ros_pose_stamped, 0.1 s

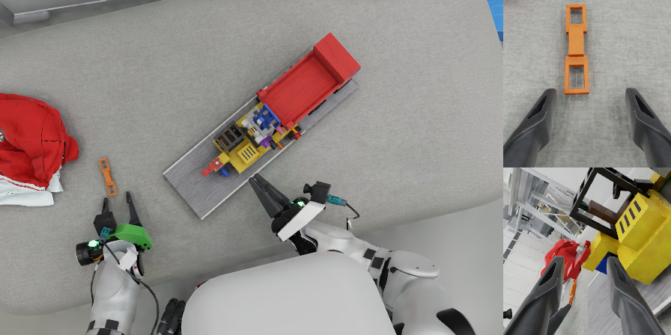R 260 -26 75, 89 46 1, 24 -43 -87, 26. L 286 241 14, 90 1 -44, 3 -100 4, 41. Camera 204 9 1023, 9 -3 -100, -22 -97 1
right_pose: {position: {x: 0.2596, y: -0.0264, z: 0.0754}, orientation: {x: -0.674, y: 0.200, z: -0.511, w: 0.495}}
right_gripper: {position: 0.0260}
left_pose: {position: {x: 0.2863, y: 0.2406, z: 0.0135}, orientation: {x: 0.849, y: 0.023, z: 0.527, w: 0.007}}
left_gripper: {position: 0.0407}

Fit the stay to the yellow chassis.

right_pose: {position: {x: 0.2594, y: -0.0265, z: 0.0752}, orientation: {x: -0.674, y: 0.200, z: -0.511, w: 0.495}}
right_gripper: {position: 0.0266}
left_pose: {position: {x: 0.2795, y: 0.2482, z: 0.0092}, orientation: {x: 0.850, y: 0.039, z: 0.524, w: -0.010}}
left_gripper: {position: 0.0412}
